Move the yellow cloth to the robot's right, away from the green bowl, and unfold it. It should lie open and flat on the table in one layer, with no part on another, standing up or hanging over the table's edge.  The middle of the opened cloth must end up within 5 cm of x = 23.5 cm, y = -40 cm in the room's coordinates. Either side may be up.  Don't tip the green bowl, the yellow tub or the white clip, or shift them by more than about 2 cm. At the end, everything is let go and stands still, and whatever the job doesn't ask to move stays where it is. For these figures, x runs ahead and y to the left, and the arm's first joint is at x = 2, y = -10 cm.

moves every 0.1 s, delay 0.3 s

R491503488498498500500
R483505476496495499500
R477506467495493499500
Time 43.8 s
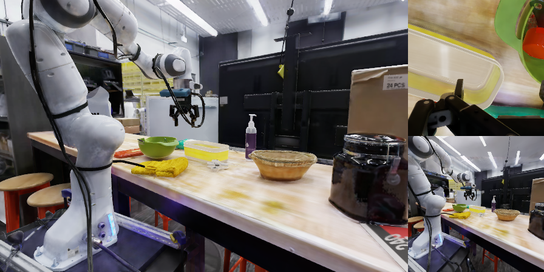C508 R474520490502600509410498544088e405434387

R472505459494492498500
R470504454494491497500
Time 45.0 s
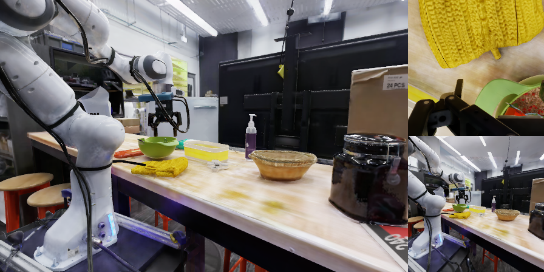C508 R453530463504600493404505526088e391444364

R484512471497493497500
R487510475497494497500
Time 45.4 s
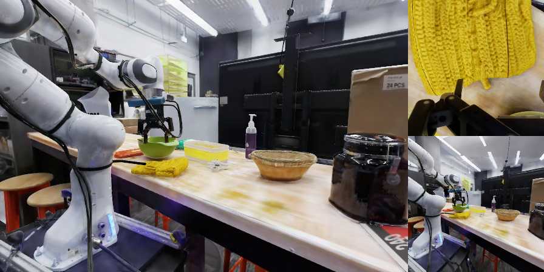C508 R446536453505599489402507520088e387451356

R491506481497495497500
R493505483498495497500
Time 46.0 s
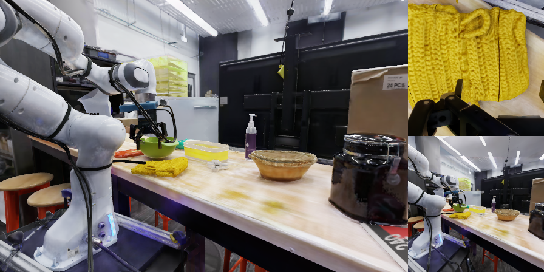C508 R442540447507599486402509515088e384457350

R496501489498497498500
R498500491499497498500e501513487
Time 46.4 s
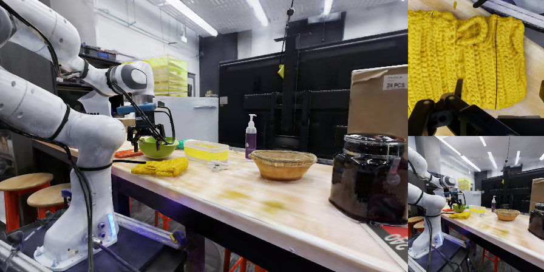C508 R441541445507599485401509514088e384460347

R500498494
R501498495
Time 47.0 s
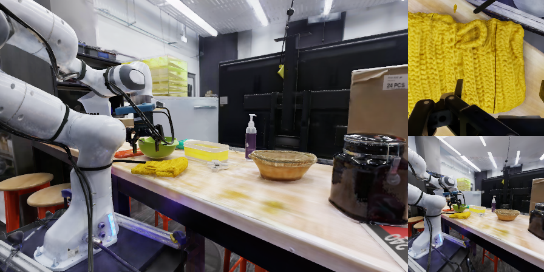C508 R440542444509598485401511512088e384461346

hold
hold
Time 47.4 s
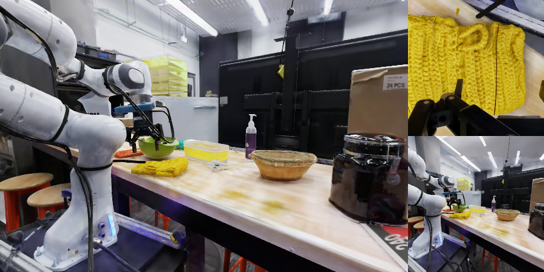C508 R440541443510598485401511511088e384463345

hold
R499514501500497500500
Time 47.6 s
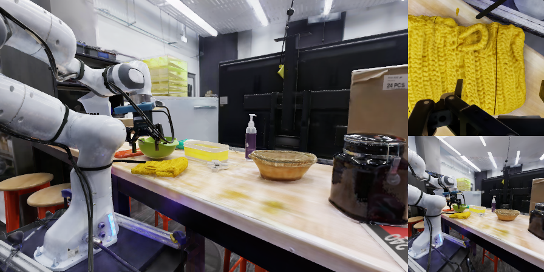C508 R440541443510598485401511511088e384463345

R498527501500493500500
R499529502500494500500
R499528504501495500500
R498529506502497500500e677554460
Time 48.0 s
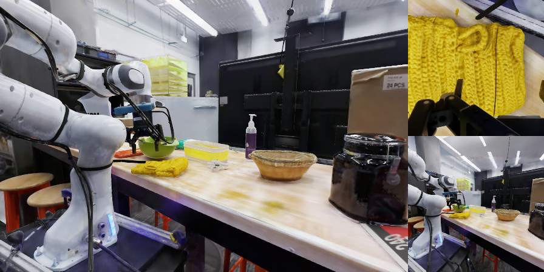C508 R440543442510598484401512510088e386463344

R496527509503498502500e672565468
R493525509503499503500e648571479
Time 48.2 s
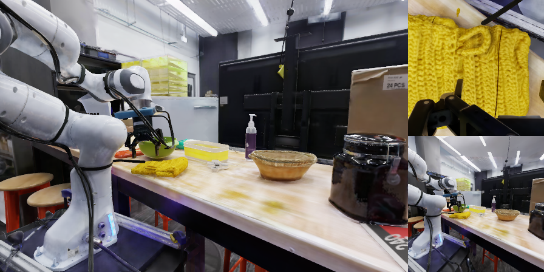C508 R442548441511598483401513507088e394464341

R493519508504500504500e600561489
R496511506504501505500
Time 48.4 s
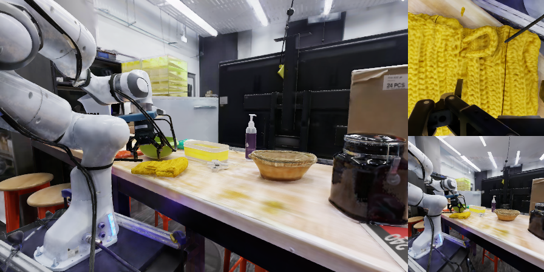C508 R443551441512598482401514506088e414468337

R502503502504502504500
R506499499502502503500
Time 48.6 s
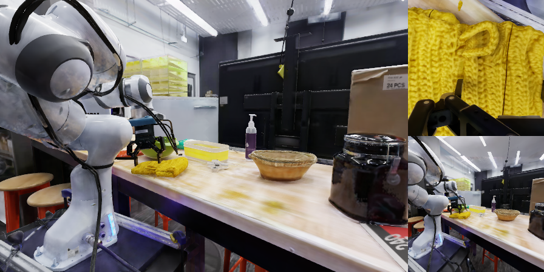C508 R441556442511598483401512504088e434476335

R506498498
R505498498
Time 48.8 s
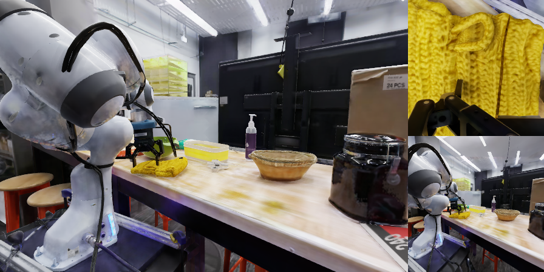C508 R440557443509598484401509504088e441481335

R505496498500501501491e501507497
R504494498500500500491e502508498
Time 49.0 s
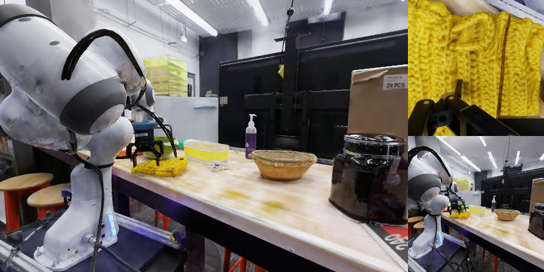C508 R441557443508599485401509506088e441483334

R503493499501500500484
R500494500501500500491
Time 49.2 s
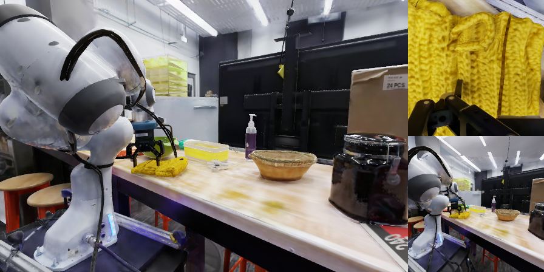C508 R441557443508599485401509506087e441483334

R500493501501500500483
R498495501500499500490
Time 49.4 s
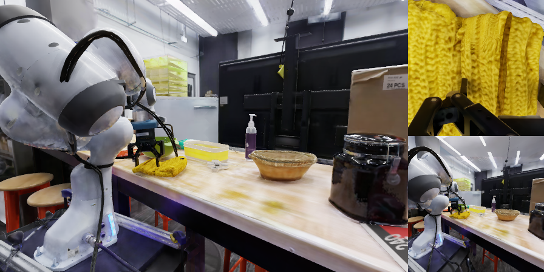C508 R442556443508599485401509506078e441484333

R498495501500499500460e508504502
R496497500499499500460e509504503
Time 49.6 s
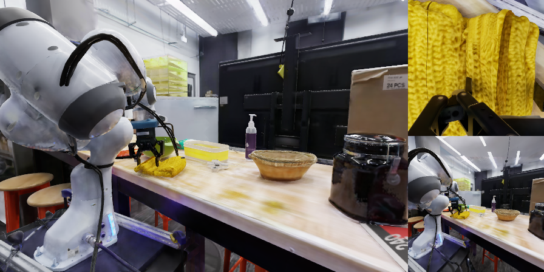C508 R442555443508599486401509507068e441485333

R496490500499499500460
R498483501500500500460
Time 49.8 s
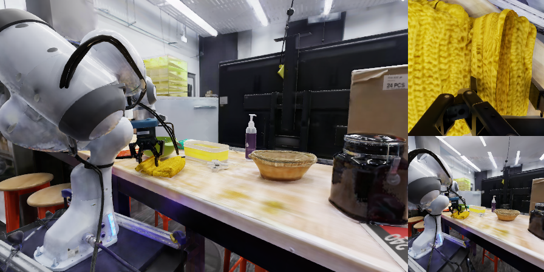C508 R443555443508599486401509507060e441485333

R502462501
R504443501
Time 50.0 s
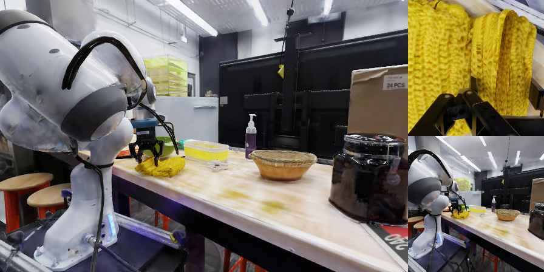C508 R442555443509599485401510506060e442486333

R502450502
R499465502
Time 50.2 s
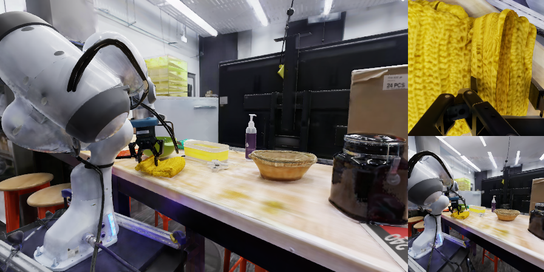C508 R443553442510598485401511505060e443486333

R496482501
R494491500
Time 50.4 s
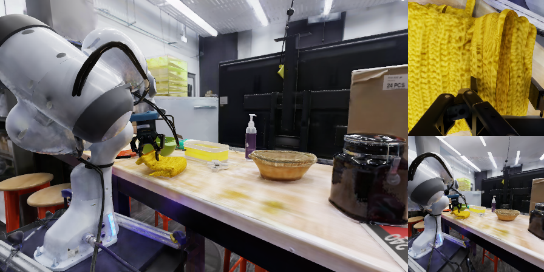C508 R445545443510598486401511507060e444486334

R493493500
R493493500
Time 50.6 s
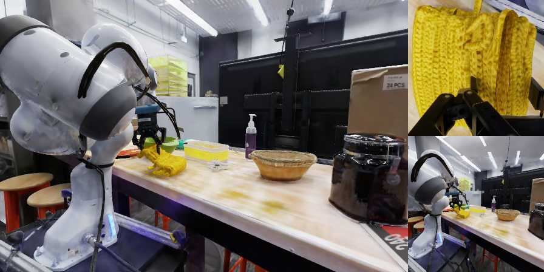C508 R445542443510599486401511507060e445486334

R495493500
R498495500
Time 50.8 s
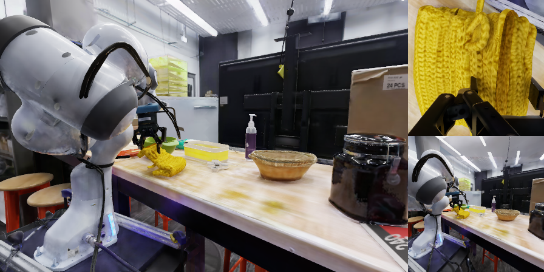C508 R445542443510599486401511507060e445486334

R500497500
hold
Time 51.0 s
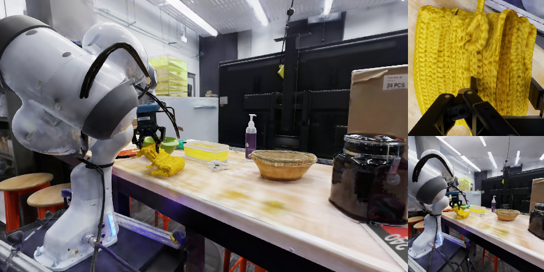C508 R444541443509599486401510507060e445486334

hold
hold
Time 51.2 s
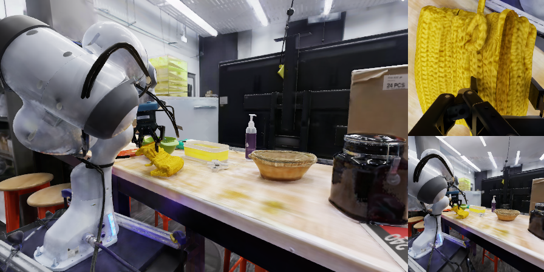C508 R444540443508599486401509507060e445486335

hold
R516487494499505501490
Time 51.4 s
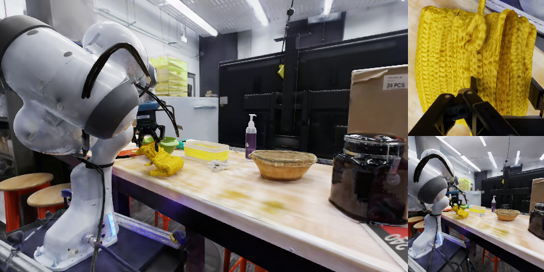C508 R444540443508599486401509506060e445486335

R531474488500511501490
R544463484500516502490
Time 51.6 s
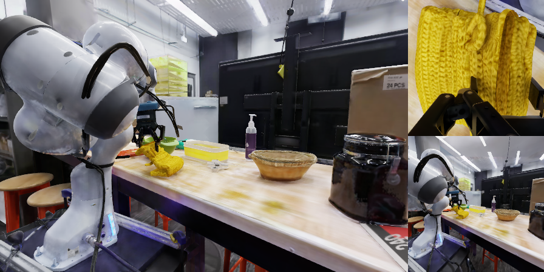C508 R444540443508599486401509506060e445486335

R551459480501520503490
R550465479501520503490e471483495
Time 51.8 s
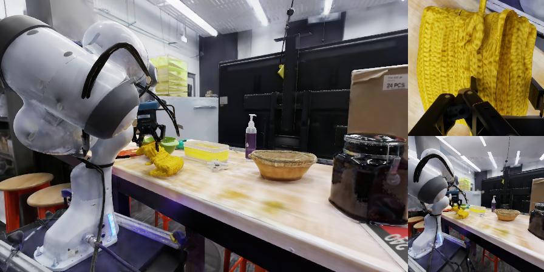C508 R446537442508599485401509509060e445486334

R547472479500519504490e472480497
R539482482500516503490
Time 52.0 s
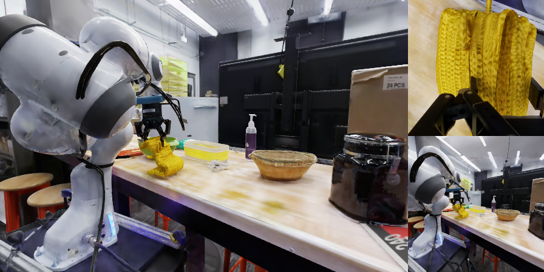C508 R453531440506599486402509518060e442485334

R539493482499516503490
R541502481499516503490
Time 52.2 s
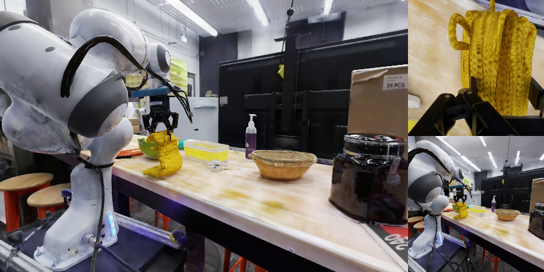C508 R460525437504599487404507527059e439484333

R539507481499515503490
R543514479499516502490
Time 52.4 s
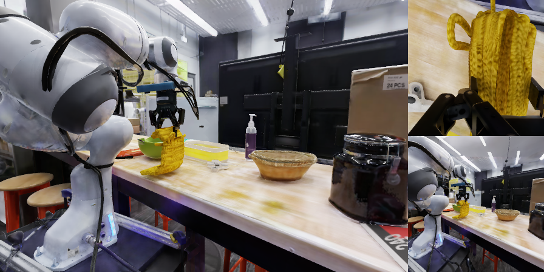C508 R465522434501599487406505534059e436482332

R545519478499517501490e484492499
R543521479500516500490e484492499
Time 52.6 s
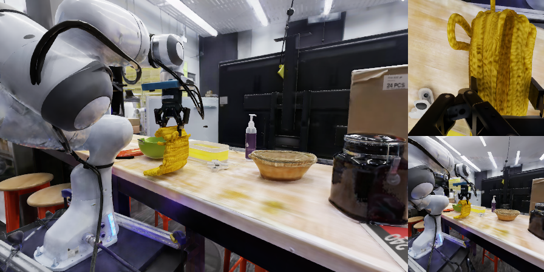C508 R470523432497599487409503541059e435481332

R542526479500516499490
R541529478500515499490
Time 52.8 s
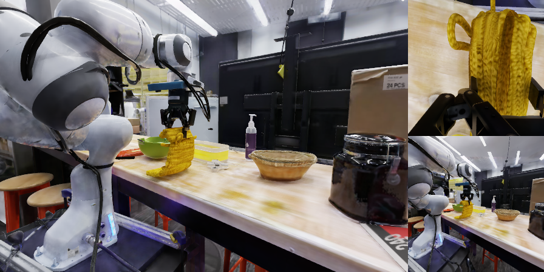C508 R475524429494599487412501547059e434481332

R536528481500513498490
R535531480500512498490
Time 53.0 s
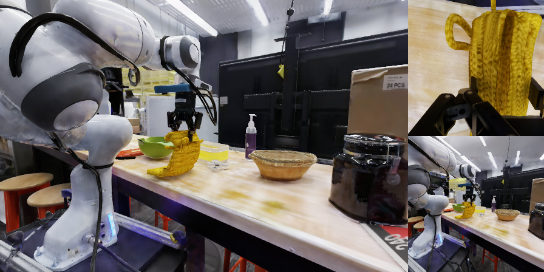C508 R481527426492599488415500553059e432480332

R534534479501510498490
R529530483501508498490
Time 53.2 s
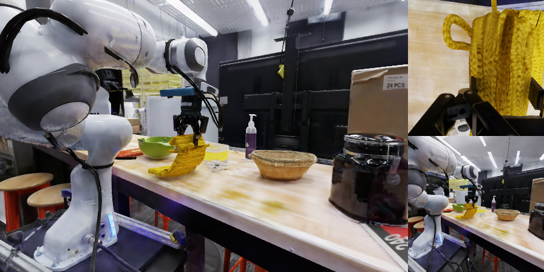C508 R485531423490599488419499558059e431480331

R530529481501506498490e492500498
R532529479501505498490e493499499
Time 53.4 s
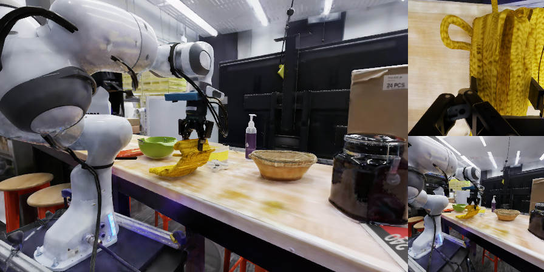C508 R489534420490599488422499562059e430481331

R532525478500503497490
R530521479500502497490
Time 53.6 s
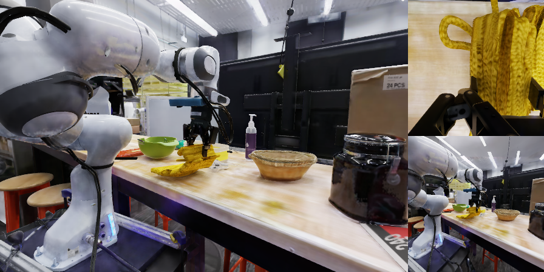C508 R493538418489599489424498565059e430482330

R522517485497500494529
R515514491495499491529
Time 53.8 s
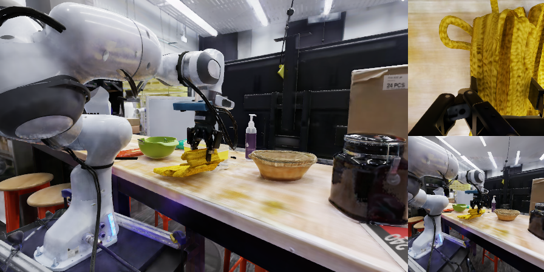C508 R496541415488599489425498566059e429482330

R512513491490498486529
R511513489486497482521
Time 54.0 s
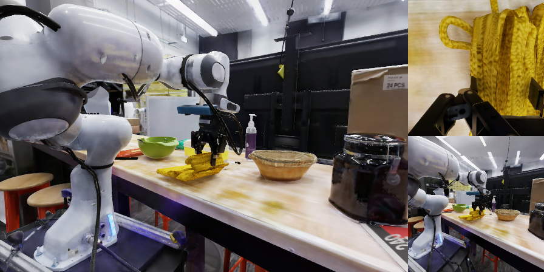C508 R500543412489599489425499567059e429482330

R512509484483497478512
R513505481482497477500
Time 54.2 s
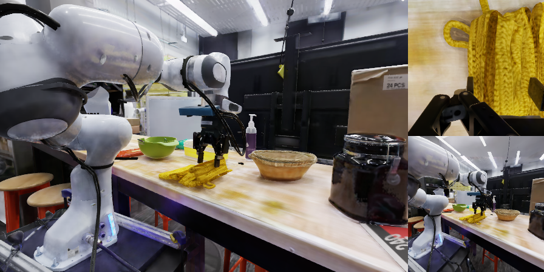C508 R501544411493599486425504566076e429481330

R519498476485498479500
R524493473487498482500e474479507
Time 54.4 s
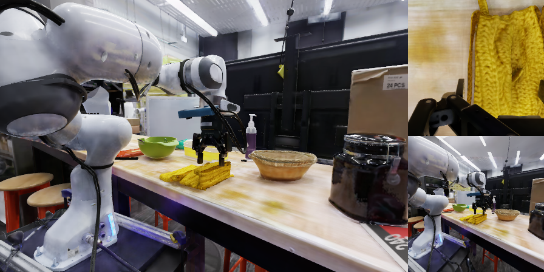C508 R503545409501598478424515563088e428479331

R531495470492499487500e479484505
R535498469496499492500
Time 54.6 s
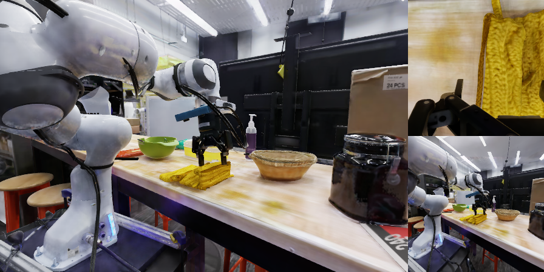C508 R505544406511594469425528559088e426477332

R537508468500499496500
R540517468502500500500
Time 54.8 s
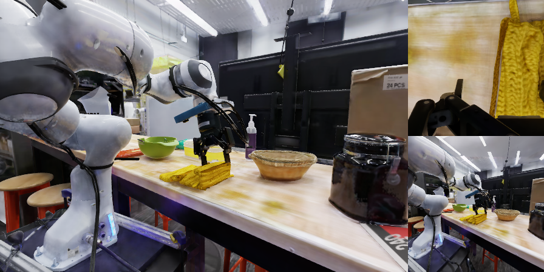C508 R509542402518592464427536558088e424475332

R533519476503499501500
R533519477506500503500
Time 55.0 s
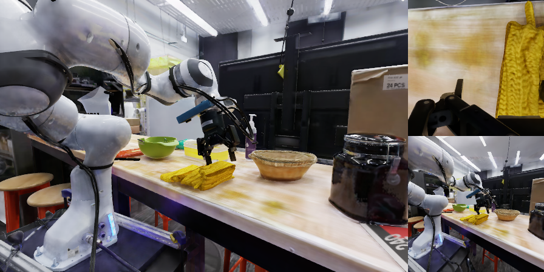C508 R514541397520591463428539557088e422474333

R536517478508500505500
R533514482507500504500e512503501
